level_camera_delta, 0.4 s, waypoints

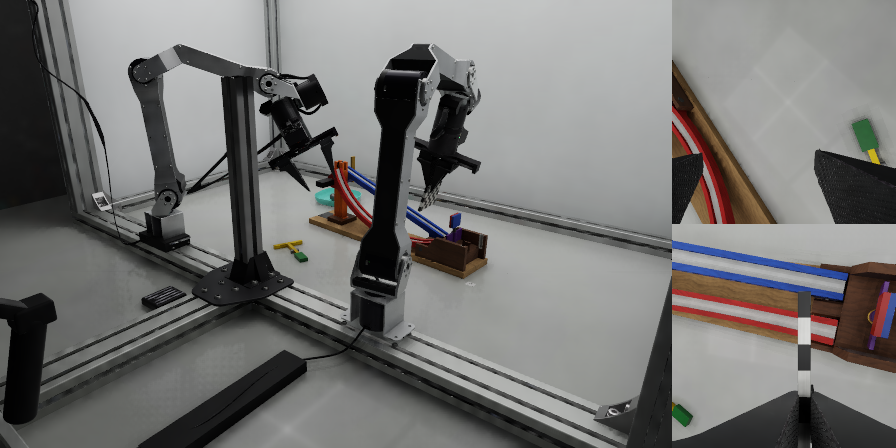R 202 314 1033, -14 97 22, 82 23 -52, 6. L -35 314 1085, 47 85 -23, -88 45 -11, 63. Camera 500, 0 36 93, 100 0 0

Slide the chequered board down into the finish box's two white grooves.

R570503479490519481494 L492531493506486526499
